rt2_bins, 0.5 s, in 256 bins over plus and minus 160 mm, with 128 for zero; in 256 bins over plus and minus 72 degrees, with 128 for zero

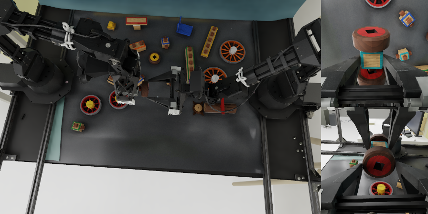R -79 26 207, -1 100 2, 100 1 10, 51. L -79 84 218, 2 -1 -100, 100 0 2, 31. Camera -307 -14 811, 27 1 -96, 7 -100 1

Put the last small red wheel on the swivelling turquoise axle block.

0 128 131 128 128 128 128 219 128 128 128 128 128 128 255
